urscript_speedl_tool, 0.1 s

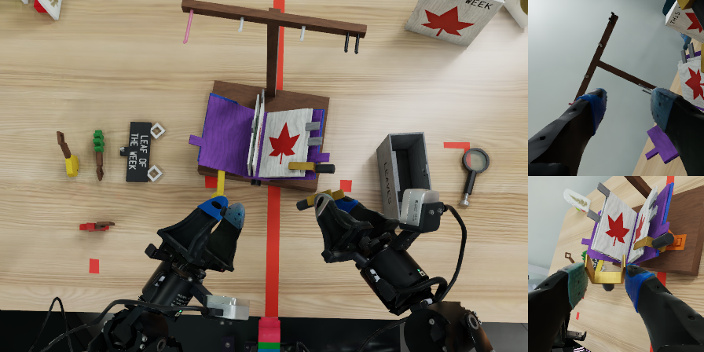R 80 630 110, -53 35 77, 68 71 15, 27. L -42 623 100, 58 -21 78, 42 91 -7, 36. Camera 822, 0 98 22, 100 0 0

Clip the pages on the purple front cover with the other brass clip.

speedl(in_tool([-0.019, -0.142, 0.098, 0.35, 0.15, 0.73]), a=5) # right
rq_move(255) # right
speedl(in_tool([-0.003, -0.005, -0.003, 0.00, 0.00, 0.00]), a=5) # left
rq_move(158) # left
